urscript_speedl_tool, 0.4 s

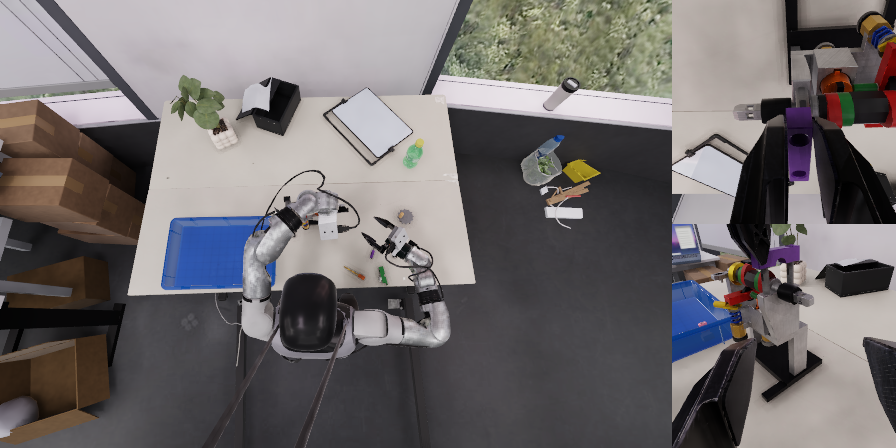R 118 859 261, -78 6 62, 62 1 78, 59. L -10 831 305, 2 96 26, -100 3 -4, 14. Camera 1053, 1 95 30, 100 -1 0

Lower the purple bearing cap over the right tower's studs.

speedl(in_tool([0.000, 0.000, 0.000, 0.00, 0.00, 0.00]), a=5) # right
rq_move(72) # right
speedl(in_tool([0.005, 0.000, 0.011, -0.01, -0.01, 0.00]), a=5) # left
rq_move(255) # left
